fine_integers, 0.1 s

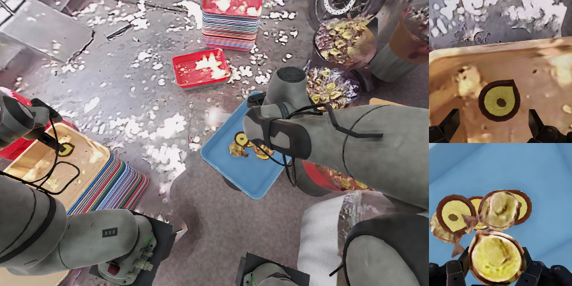R 497 -104 577, -1 -5 -100, 57 -82 4, 66. L 214 689 551, -4 2 -100, -26 -97 0, 88. Camera 118 -19 1309, 37 12 -92, 31 -95 0
49655,-10391,57700,29557,9305,-293,6626,21428,68896,55052,-31045,4090,728,8820

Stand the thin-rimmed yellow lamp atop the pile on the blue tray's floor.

49564,-10403,57818,29569,9310,-296,2688,21150,68780,60132,-31118,4099,278,8820
